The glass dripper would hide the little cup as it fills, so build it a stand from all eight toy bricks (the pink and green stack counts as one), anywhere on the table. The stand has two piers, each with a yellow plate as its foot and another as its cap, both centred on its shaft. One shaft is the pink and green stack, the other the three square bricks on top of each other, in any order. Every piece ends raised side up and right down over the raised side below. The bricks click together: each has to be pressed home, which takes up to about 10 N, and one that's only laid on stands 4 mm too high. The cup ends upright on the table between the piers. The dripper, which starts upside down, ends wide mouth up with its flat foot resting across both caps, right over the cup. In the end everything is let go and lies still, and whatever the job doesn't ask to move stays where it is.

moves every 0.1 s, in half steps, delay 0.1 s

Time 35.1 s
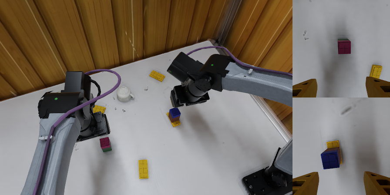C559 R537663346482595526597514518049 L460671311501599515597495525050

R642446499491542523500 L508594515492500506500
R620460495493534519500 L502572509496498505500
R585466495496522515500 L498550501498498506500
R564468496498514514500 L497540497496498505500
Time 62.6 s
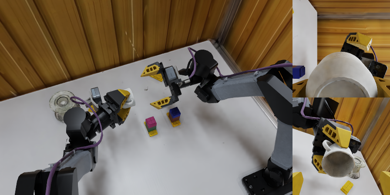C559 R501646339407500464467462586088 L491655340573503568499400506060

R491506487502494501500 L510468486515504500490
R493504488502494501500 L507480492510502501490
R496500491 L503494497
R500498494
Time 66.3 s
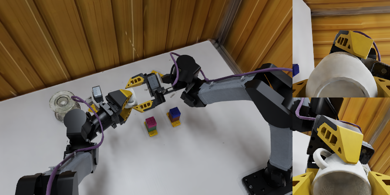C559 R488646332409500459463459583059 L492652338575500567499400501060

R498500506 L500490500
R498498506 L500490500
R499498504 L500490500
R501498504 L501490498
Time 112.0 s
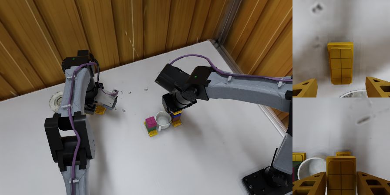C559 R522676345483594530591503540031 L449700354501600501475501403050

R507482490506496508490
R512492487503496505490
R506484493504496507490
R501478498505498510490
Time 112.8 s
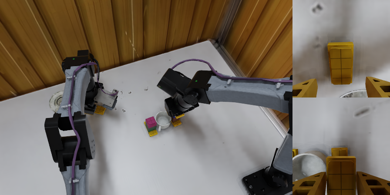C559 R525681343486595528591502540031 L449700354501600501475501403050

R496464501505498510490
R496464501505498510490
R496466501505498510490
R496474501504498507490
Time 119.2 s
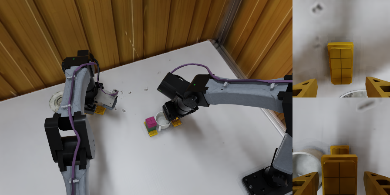C559 R525684342487596525591502541049 L449700354501600501475501403050

R499392504
R524374503500514508500
R547354503496530513500
R592352512495548524500
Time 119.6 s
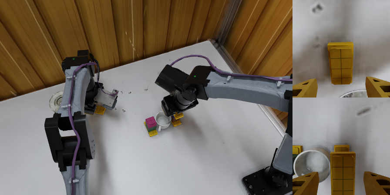C559 R525675343487596523592503539049 L449700354501600501475501403050

R631360521497562530500
R667392521497568530500
R679428514494568527500
R660454507493558523500
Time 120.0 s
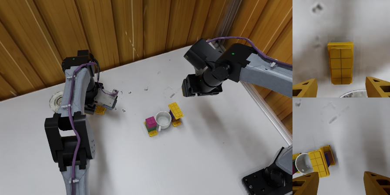C559 R552660350482595527598518503049 L449700354501600501475501403050

R638462506496550520500
R599464502501534517500
R575464499504524514500
R552464494505516510500
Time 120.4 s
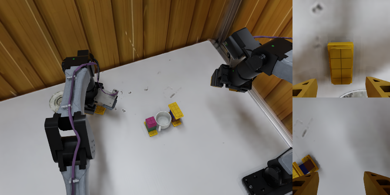C559 R569659353482594527596524482049 L449700354501600501475501403050

R539466495507510506500
R526468491507506504500
R518468489508502502500
R512468487508500502500
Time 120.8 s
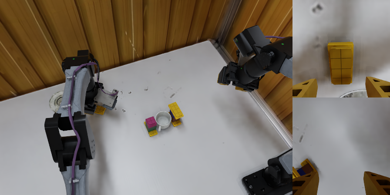C559 R571659353481594527595525479049 L449700354501600501475501403050

R512468489510500503500
R512468489510502503500
R511468491510502503500
R510470493508502502500
R507482496
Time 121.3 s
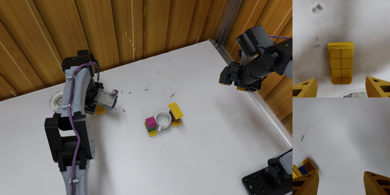C559 R572655352480593530594527480049 L449700354501600501475501403050

R504492499
R501496502
R501494504
R500494506
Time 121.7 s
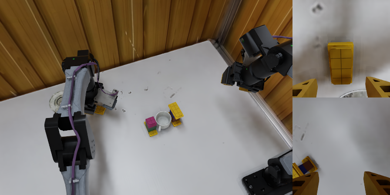C559 R573655351481594529594526479049 L449700354501600501475501403050

R500494506
R500494506
R498494506
R499496504
R499498504
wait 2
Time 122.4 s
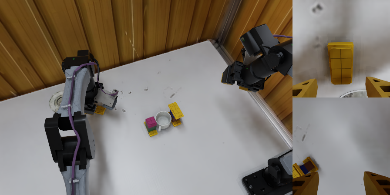C559 R573654351481593530594526479049 L449700354501600501475501403050

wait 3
L501510504
L502520509504500501500
L500532508
L500542506
L502534509
L501522511506500500500
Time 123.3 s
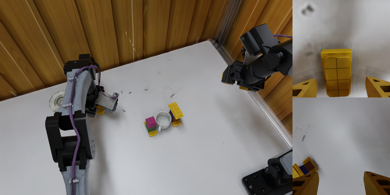C559 R573654351481593531594526479049 L450707353501600498475498403050

L501512513
L501506511504500499500
L500504508
L500504506
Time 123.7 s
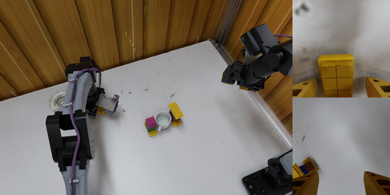C559 R573654351481593531594526479049 L449708353501600499475499403050

L500502506
L500504506
L500502506
L500504506
L500504506
L500504506
L501502504
hold
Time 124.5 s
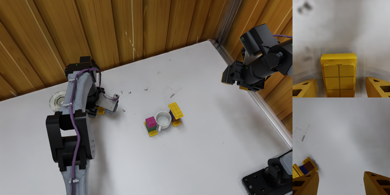C559 R573654351481593530594526479049 L449708354501600500475500403050

hold
hold
L500502500500500500460
L500502500500500500460
L500502500500500500469
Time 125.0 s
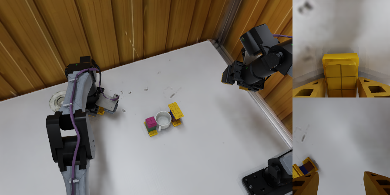C559 R573654351481593530594526479049 L449708354501600500475500403031

L500502500500500500470
L500502500500500500470
L501502498500500500470
L501486496
L500472492496500501490
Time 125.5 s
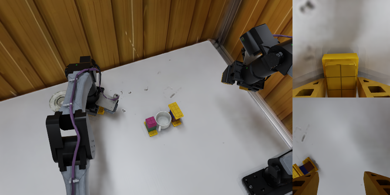C559 R573654351481593530594526479049 L449708355501600501475501403031

L501450488
L502430486494500500490
L512424479492468500490
L525422472492434498490
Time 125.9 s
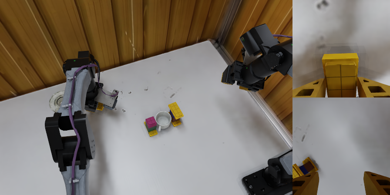C559 R573654351481593530594526479049 L449698358500600505478505403031

L550436458488408497490
L572444446487396494490
L584440447491392495490
L585432450497388497490
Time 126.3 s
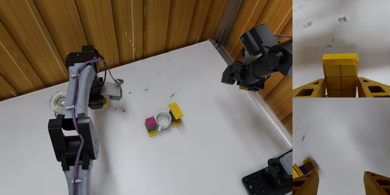C559 R573654351481593530594526479049 L457694354500600501521501402031

L577432451499386498490
L572440454499386498490
L570450453498386499490
L570456453496386499490
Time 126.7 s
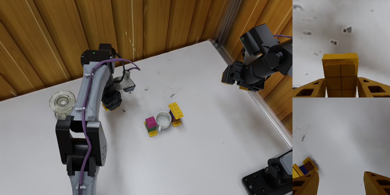C559 R573654351481593530594526479049 L468688349500600502567501426031

L570458452498386499490
L570456453498384499490
L570454453500384500490
L571454456502384499490
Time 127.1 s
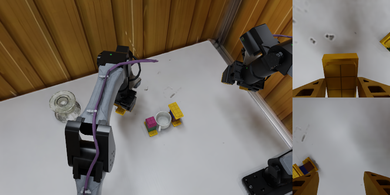C559 R573654351481593530594526479049 L481685342500600500597500475031

L575456451501388498490
L578458452501392498490
L577464458502412499490
L572472458502428499490
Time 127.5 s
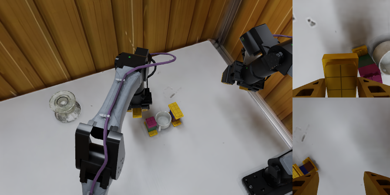C559 R573654351481593530594526479049 L493684337500600500599500517031

L552486465502452499490
L532496476505468497490
L515498485505480497490
L508494494507488498490
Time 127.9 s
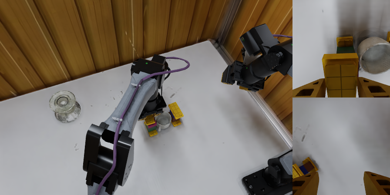C559 R573654351481593530594526479049 L499687330498600496594503535031

L508482500509494496490
L508476500509496496490
L508470500509498496490
L508468500509500496490
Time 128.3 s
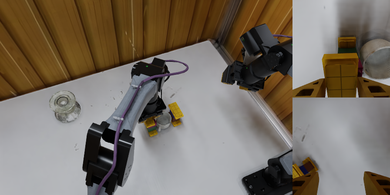C559 R573654351481593530594526479049 L499689330498600496593503537031

L508470500509500496490
L508470500507500496490
L506474500507500498490
L504484499
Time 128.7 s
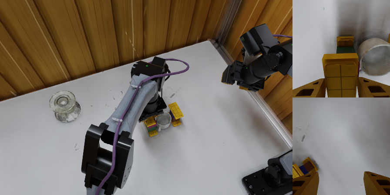C559 R573654351481593530594526479049 L500685330499600499593501537031

L502496499
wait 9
L502508501
L506512502502500499490
L508518500
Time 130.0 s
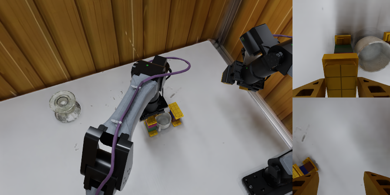C559 R573654352481593530594526479049 L500685330500600500593500537031

L511518497
L511508499502500499490
L511502499
L506498500
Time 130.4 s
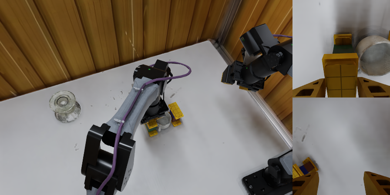C559 R573654352481593530594526479049 L501689329499600499593501537031

L504496501
L503490503
L503488503
L503488503
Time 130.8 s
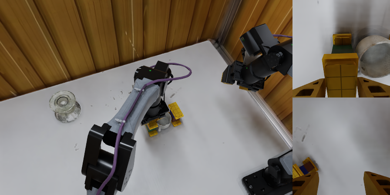C559 R573654352481593530594526479049 L501689329499600499593501537031

L503488503
L501490502
L501490502
L502494501
hold
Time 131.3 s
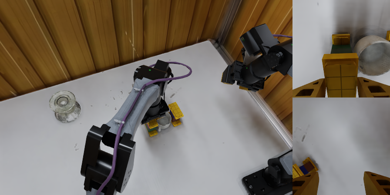C559 R573654352481593530594526479049 L502688329500600500593500537031

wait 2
L502508501498500501490
L502516501495500503490
L502520501495500503490
L500524500493500502490
L500524500493500502490
L500526500493500502490
L498532499493500504490
L499538498493500504490
L499538498493500504490
L499538498491500504490
L497538495491500504490
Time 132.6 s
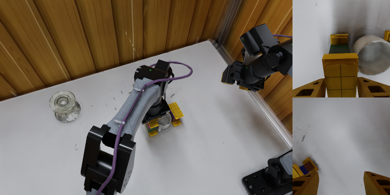C559 R573654352481593530594526479049 L502688329500600501593499537031

L497538495491500504490
L497538495491500504490
L495538494491500504490
L495536494491500504490
L495530494491500504490
L497522495493500502490
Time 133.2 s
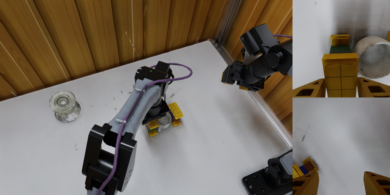C559 R573654352481593530594526479049 L502690329499600500593501537031

L497520495493500502490
L497518497
L499512498
L499512498
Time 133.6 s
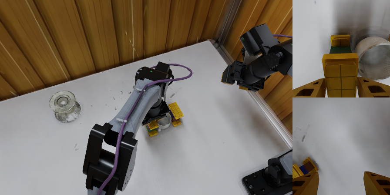C559 R573654352481593530594526479049 L502691329499600499593501537031

L499512498
L499512498
L499512498
L499512498
L499512498
L499512498
L499512498
L499512498
L497504495495500503520
L496496493495500503520
L496476493495500503518
L496442493
L501406502505500497500
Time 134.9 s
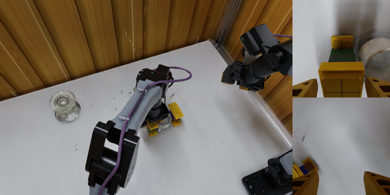C559 R573654352481593530594526479049 L502693329498600496593504537049

L504390509507500496500
L481400553537486502500
L453418591562470508500
L416442611581452515500
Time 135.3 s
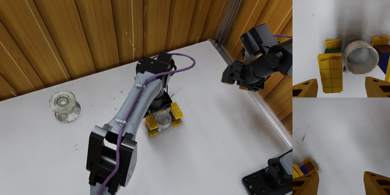C559 R573654352481593530594526479049 L503685335498600506592499540049

L394430636601438517500
L385408646617430513500
L387392646624426509500
L394386628624424504500
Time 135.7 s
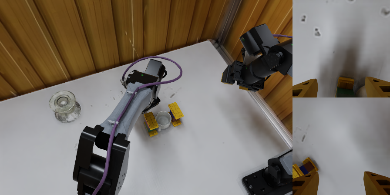C559 R573654352481593530594526479049 L487689348481591536578492562049

L398376614625424501500
L398368593626422497500
L395358576627422493500
L393350554628420489500
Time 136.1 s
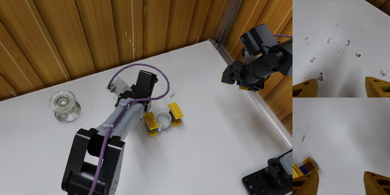C559 R573654352481593530594526479049 L474690358462569562558466574049

L391344537631420486500
L390348514630420481500
L389352495631420479500
L389364474629420477500
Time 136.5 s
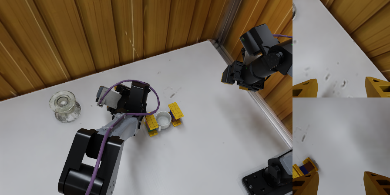C559 R573654352481593530594526479049 L460684361442540571533432565049

L391380458630420475500
L392414440624422475500
L394450426616426473500
L407486425596436476500
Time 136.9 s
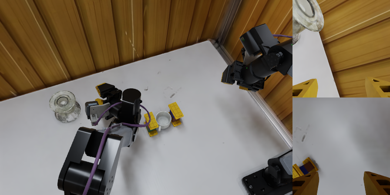C559 R573654352481593530594526479049 L446677355422512561509405531049

L419502433583446480500
L441506454560460486500
L456510466543472489500
L466498480529480494500
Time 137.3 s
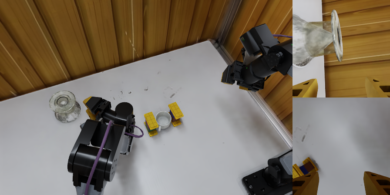C559 R573654352481593530594526479049 L437685348412504547500400508049

L472490490522486496500
L477482493518488497500
L480474496516490496500
L484468497515490498500
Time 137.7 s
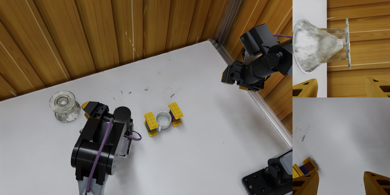C559 R573654352481593530594526479049 L435688346411503545499400504049

L484468497513490498500
L484468497513490498500
L486470498511490499500
L487470501511492499500
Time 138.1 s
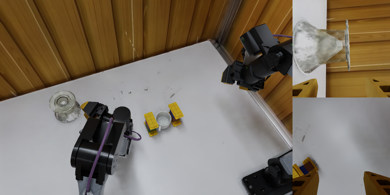C559 R573654352481593530594526479049 L434687346410503544498400503049

L493470502511496499500
L499476504509498498500
L501480504
L501482504
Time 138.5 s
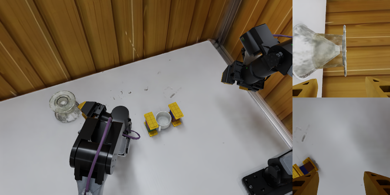C559 R573654352481593530594526479049 L433686346409502541498400500049

L501484504
L501488502
L501494502
L500500500
